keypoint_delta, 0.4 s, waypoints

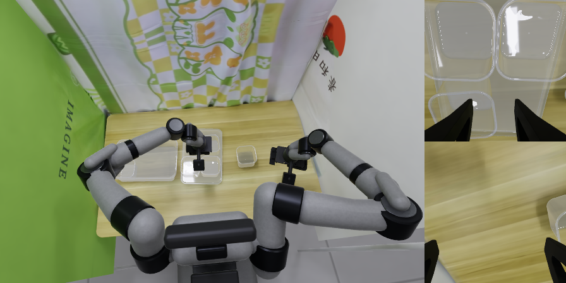R 274 962 327, 0 100 0, -98 0 20, 89. L -67 1005 397, 0 100 0, -100 0 -2, 35. Camera 1126, -1 91 41, 100 2 0

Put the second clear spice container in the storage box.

R500500500 L504489567496501495504501505
